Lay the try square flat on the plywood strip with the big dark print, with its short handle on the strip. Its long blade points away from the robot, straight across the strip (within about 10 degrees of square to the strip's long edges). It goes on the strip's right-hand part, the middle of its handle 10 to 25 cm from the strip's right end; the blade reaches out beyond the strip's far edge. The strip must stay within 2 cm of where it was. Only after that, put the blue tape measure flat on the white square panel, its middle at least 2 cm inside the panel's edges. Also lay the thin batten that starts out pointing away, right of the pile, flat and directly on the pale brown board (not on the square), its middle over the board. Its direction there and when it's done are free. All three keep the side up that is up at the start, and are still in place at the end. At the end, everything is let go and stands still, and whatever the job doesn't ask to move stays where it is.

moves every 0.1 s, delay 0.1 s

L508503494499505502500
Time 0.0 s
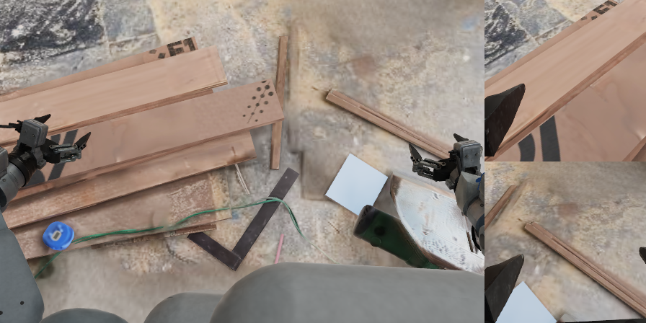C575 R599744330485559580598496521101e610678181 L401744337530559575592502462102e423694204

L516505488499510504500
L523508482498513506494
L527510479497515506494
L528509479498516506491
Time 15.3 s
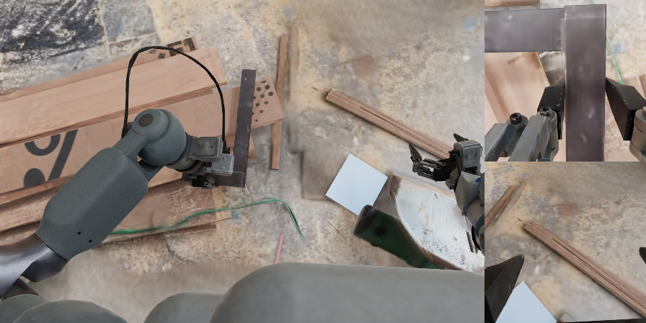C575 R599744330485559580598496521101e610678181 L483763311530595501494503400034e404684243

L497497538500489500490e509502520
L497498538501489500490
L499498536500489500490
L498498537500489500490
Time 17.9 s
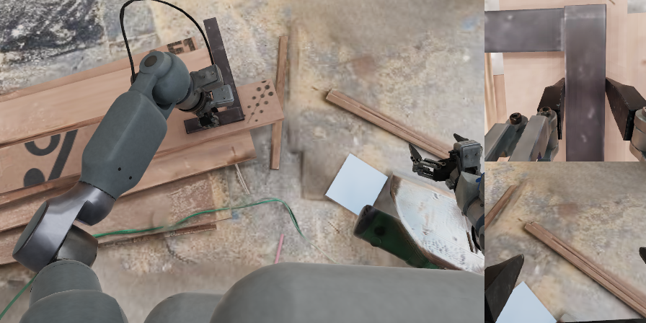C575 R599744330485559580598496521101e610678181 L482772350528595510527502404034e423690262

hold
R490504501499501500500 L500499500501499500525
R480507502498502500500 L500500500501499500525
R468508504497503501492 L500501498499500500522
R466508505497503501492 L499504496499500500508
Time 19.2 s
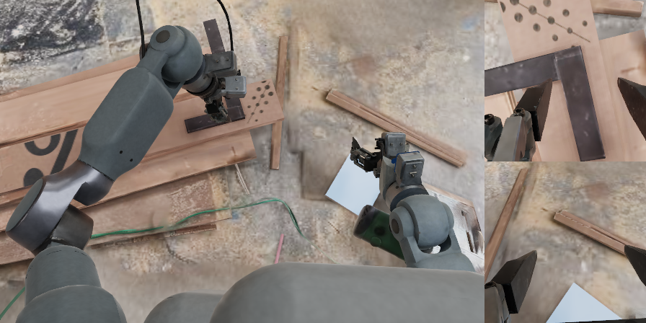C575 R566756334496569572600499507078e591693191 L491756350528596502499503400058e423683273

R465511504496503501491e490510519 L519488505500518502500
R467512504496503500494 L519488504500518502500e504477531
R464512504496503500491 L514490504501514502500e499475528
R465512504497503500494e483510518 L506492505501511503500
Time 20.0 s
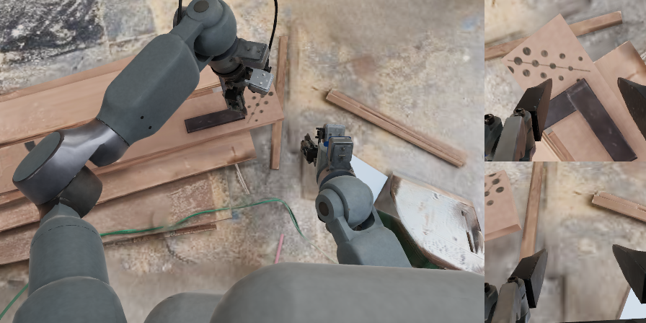C575 R541765337502576565600500497060e576701204 L501751351525597495470503405058e427674287

R469517503497503500491e490505523 L495500503
R471518505497502500494 L498500501
R481512503
R487513503e504501516 Le491484508
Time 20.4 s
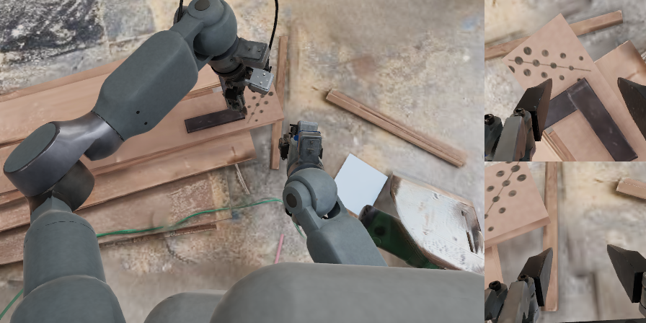C575 R528771339504579562600500493051e570703212 L500750351525597495469503405058e424670289

R489516504e510501520 Le490482510
R490516503 L495499503
R493512502499500499500
R494510502e507500516
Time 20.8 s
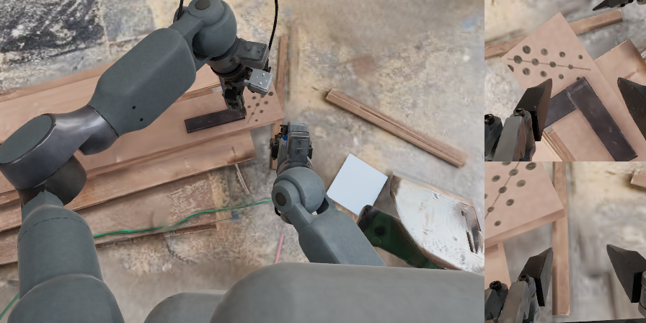C575 R525776340504579561600500493051e571704217 L500751352524597495469503405058e423667291

R494508503e513499519 Le494486507
R498508503 Le493484508
R497507501 L497500502
R497507501e510498514
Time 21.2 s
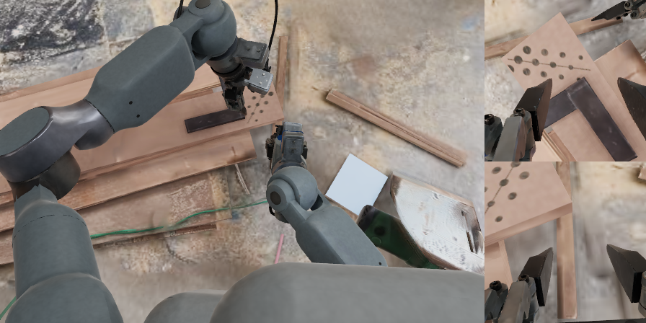C575 R523779341505579561600500492051e574704222 L500750352524597495470503405058e422664292

R495506502e513498519
R499506503
R499504501 Le496489505
R500502500e503499505 Le496490505
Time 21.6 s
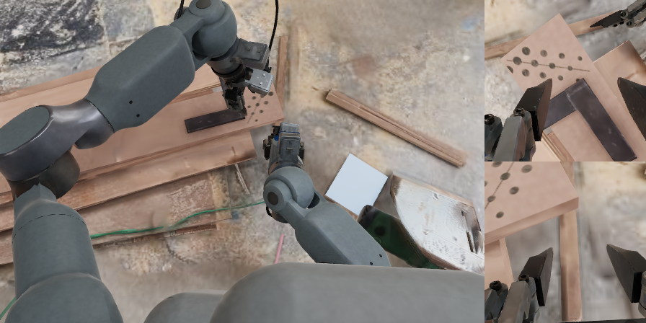C575 R522782341505579561600500492051e577703227 L501751351525597495470503405058e421663293

Re503499505 L497500501
hold
hold
hold
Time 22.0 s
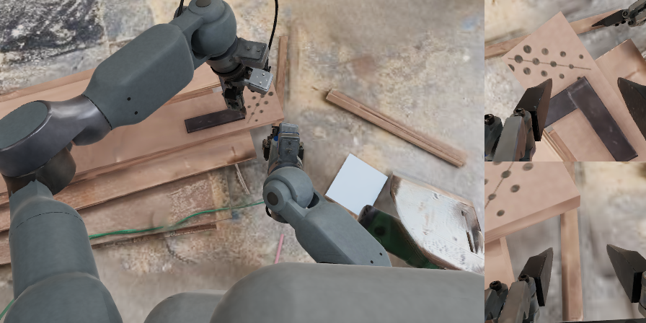C575 R521782342505579561600500493051e577703227 L500750352524597495470503405058e421661293

hold
hold
hold
hold
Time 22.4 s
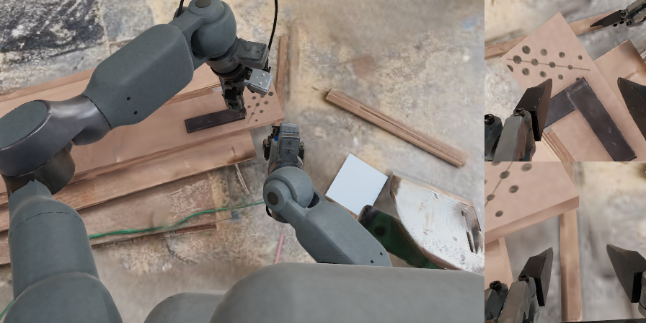C575 R522782342505579561600500492051e577703228 L500751352524597495470503405058e421661294

hold
R499508504500501502500
R498516508500501504500
R497523509499500504500e503498518
R497523509500500503500e503497520
R500517508
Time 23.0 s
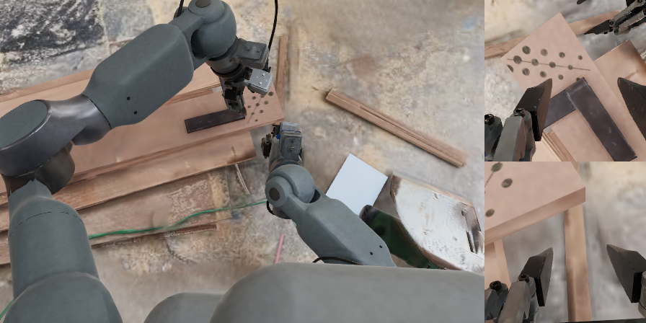C575 R520788345501579561599505491051e578703231 L500751352524597495470503405058e421661294

R499516504499500501500
R496514504
R497511503e501498513
R498509502e503497513
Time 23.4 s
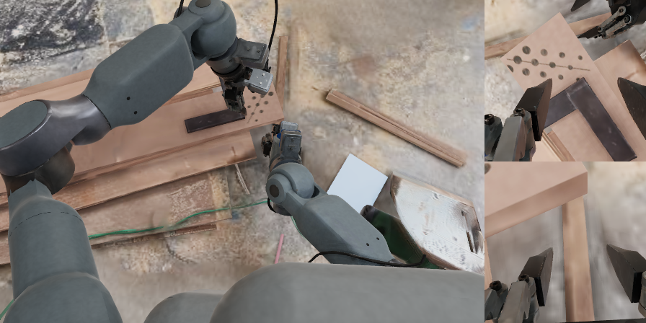C575 R520795347500579561599507491051e577702235 L500751352524597495470503405058e421661294

R499507503
R499508501
R496507501
R496507502e501498510
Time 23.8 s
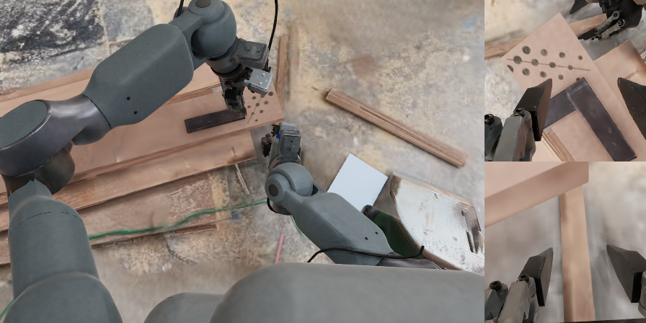C575 R520798348500579561599506491051e578701239 L500751352524597495470503405058e421661294

R496505502e503497511
R500502501501500500460
R500501500500500500460
R500501499500500500460
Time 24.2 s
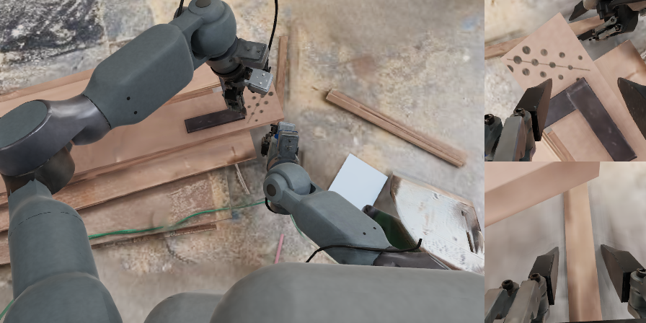C575 R519799349500579561599507491026e578701242 L500751352524597495470503405058e421661294

R499501498500500500475
R499501498500500500475
R499501498500500500475
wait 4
R506492497
R512483495
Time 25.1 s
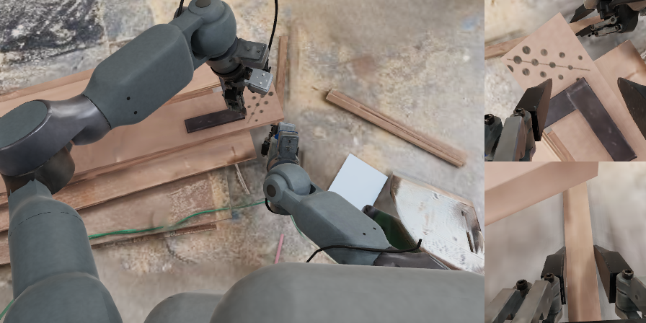C575 R519799348500579561599507491026e579701241 L500751352524597495470503405058e421661294

R518474497
R517467499
R516465498e529493493 Le498492504
R516464498e528492494 Le498490505
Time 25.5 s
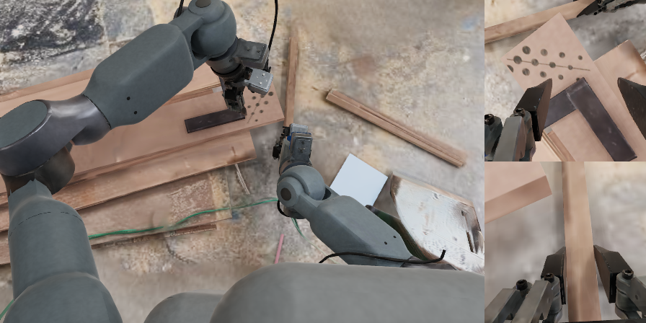C575 R528789344501580560599506490026e589699236 L501751351525597495470503405058e421660294

R511462500 L498500501
R506460501
R501458504501498501490
R499458505501497501490
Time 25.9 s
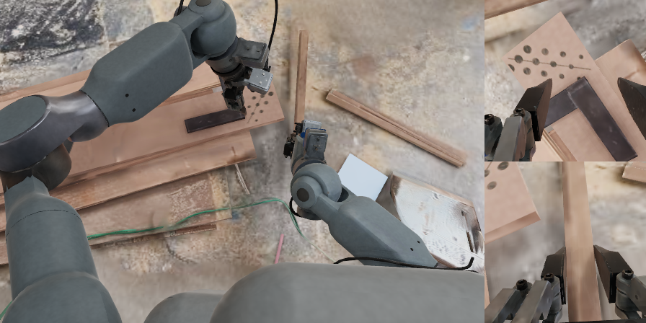C575 R532778342500580560599506491026e596697234 L500750352524597495470503405058e420659295

R498461506502492501490
R497464507502487501490 Le498491504
R499476506502484500490 Le498490505
R497485506503481500490 L497500501
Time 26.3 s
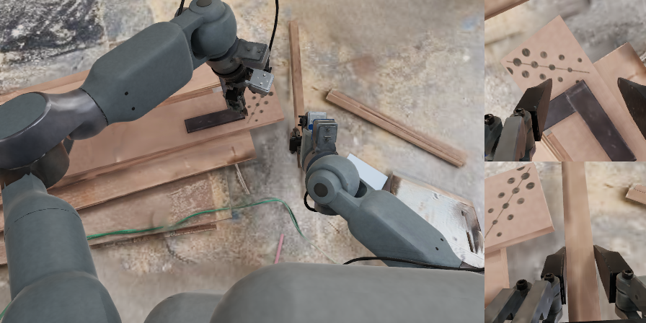C575 R530765342489580559599507509026e607691236 L500751352524597495470503405058e420657295

R500492504502481499490e536471524
R501494505502481499490e534468527
R500493506502481499490
R502496505501482499490
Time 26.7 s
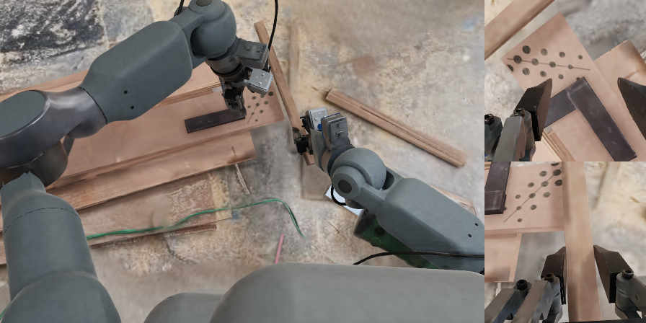C575 R529764342474579555594507534026e618682243 L500751352524597495470503405058e420657296

R502496505501481499490
R503496505502481499490e518471524
R503497505502482499490e515471525 Le499493504
R503497506502482499490 Le499493504
